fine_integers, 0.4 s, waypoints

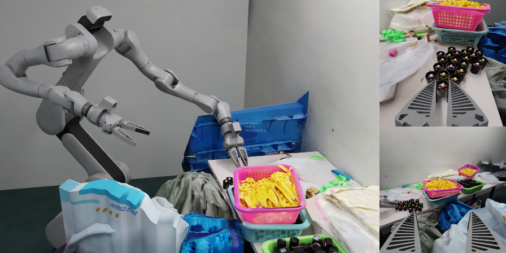R 340 -259 284, 93 1 -36, 1 -100 1, 119. L 681 126 40, 51 -61 -60, -77 -64 1, 26. Camera 1068 -1665 907, -32 88 -34, 94 34 0
33988,-25927,28430,-25898,-225,-17766,11868,68134,12571,4003,22804,-10574,11309,2569

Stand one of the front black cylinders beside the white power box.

33988,-25927,28430,-25898,-225,-17766,11868,68315,12667,7528,22952,-10390,11372,1558
